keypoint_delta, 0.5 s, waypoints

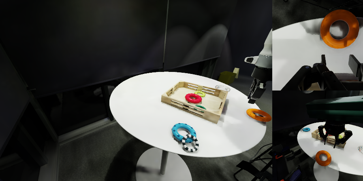R 563 327 459, 0 100 -3, -65 -2 -76, 47. Camera 403, -2 48 88, 100 4 0

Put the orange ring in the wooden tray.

R546511481496498504503502510
